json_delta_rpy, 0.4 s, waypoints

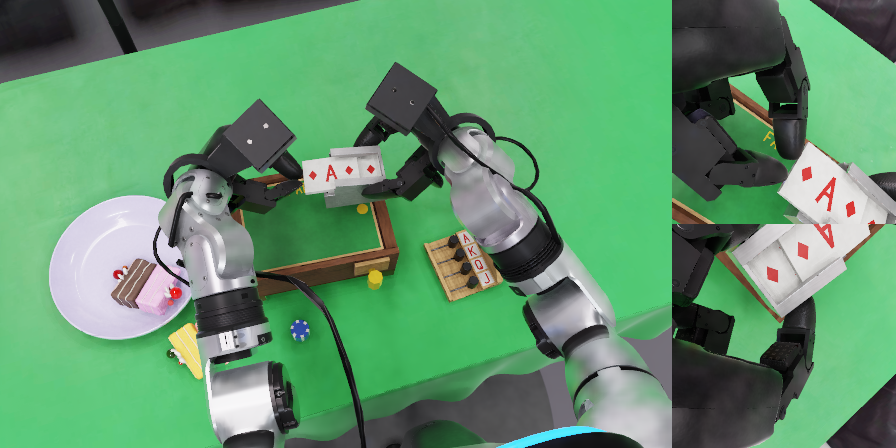R 372 -87 173, 4 72 -69, 96 -22 -18, 53, tips 12 47 133, 11 111 128, -32 41 64. L 385 -1 169, -28 -71 -65, -96 24 15, 6, tips 7 -79 119, 7 -92 127, -39 -44 57. Camera 72 59 771, 38 -13 -92, -34 -94 0

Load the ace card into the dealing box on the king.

{"right": {"position": {"x": -0.1, "y": 0.0, "z": 0.2}, "rotation": {"roll": 0.1, "pitch": 0.0, "yaw": 0.3}, "grip": 0.37, "thumb": {"thumb_x": 0.1, "thumb_y": 0.5, "thumb_z": -0.1}, "index": {"index_x": -0.1, "index_y": 0.6, "index_z": 0.1}}, "left": {"position": {"x": -3.6, "y": -17.5, "z": -0.8}, "rotation": {"roll": 0.8, "pitch": -0.3, "yaw": 0.8}, "grip": 0.02, "thumb": {"thumb_x": 0.0, "thumb_y": 0.1, "thumb_z": 0.1}, "index": {"index_x": 0.0, "index_y": -0.1, "index_z": 0.0}}}
